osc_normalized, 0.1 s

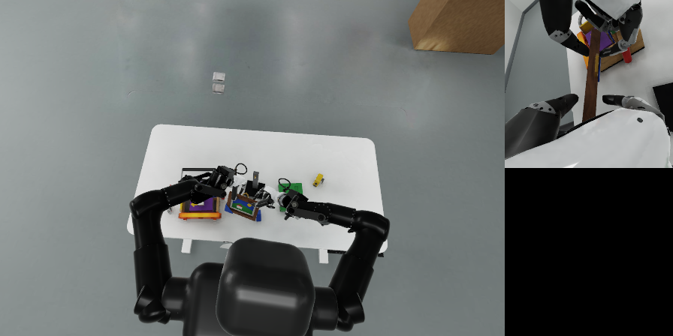R 363 -2 169, -14 83 -54, 84 -19 -51, 28, tips -19 116 201, -19 170 220, -32 110 174, -53 115 167, -72 125 156. L 385 61 165, -51 -18 -84, 82 -38 -42, 13, tips 30 117 189, 33 168 199, 39 126 148, 60 131 142, 82 134 135. Camera 37 5 1247, 41 0 -91, 4 -100 1

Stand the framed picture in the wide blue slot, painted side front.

[0.011, -0.026, 0.024, -0.007, -0.058, 0.079, 0.23, 0.000, 0.000, 0.000, 0.000, 0.000, 0.000, 0.000, 0.000, 0.000, 0.000, 0.000, 0.000, 0.000, 0.000, 0.000, -0.017, 0.044, 0.029, -0.052, -0.022, -0.017, 1.00, 0.000, 0.000, 0.000, 0.000, 0.000, 0.000, 0.000, 0.000, 0.000, 0.000, 0.000, 0.000, 0.000, 0.000, 0.000]
